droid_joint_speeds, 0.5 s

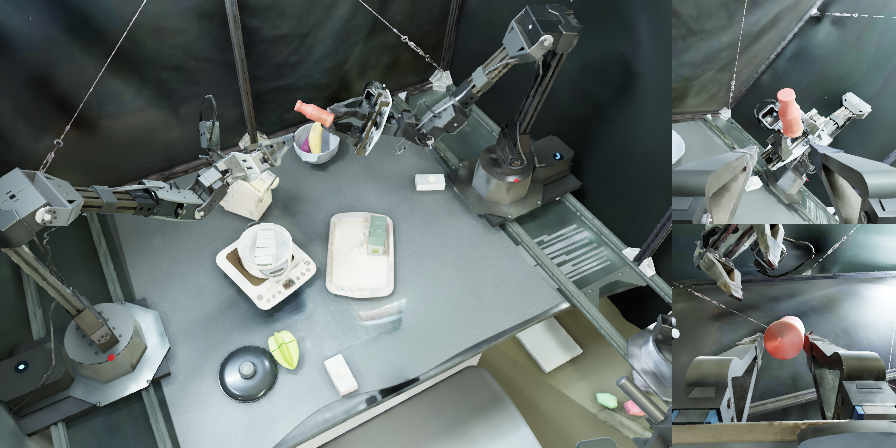R joints -23 -7 60 -2 -73 92, 142 -81 284, 32 89 31, -10 -30 95, 32. L joints 18 -6 48 1 -50 -42, 133 21 277, 27 -95 12, -74 -13 66, 46. Camera -617 302 1005, 55 -29 -78, -46 -89 0

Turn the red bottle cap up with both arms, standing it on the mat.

[0.00, 0.00, 0.00, -0.01, 0.00, 0.01, 1.00, 0.02, 0.17, -0.19, 0.01, -0.04, -0.36, 0.11]
